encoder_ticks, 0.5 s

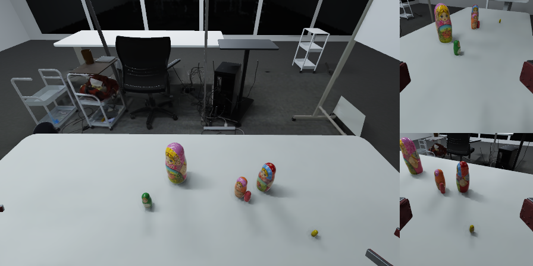R joints 73 -48 77 138 -37 -16 -122, 490 -376 201, 87 39 -31, 41 -91 0, 86. L joints -105 -55 51 -117 -111 90 57, 524 446 197, 39 -86 -31, -91 -42 1, 86. Base. Head 0 40. Camera 347 0 612, 77 0 -64, 0 -100 0
2883,1504,2923,3613,1627,1866,657,86,855,1421,2625,717,781,3077,2695,86,0,0,2048,2048,2506

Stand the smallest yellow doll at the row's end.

2883,1504,2923,3613,1627,1866,657,86,855,1421,2625,717,781,3077,2695,86,25,0,2047,2048,2505
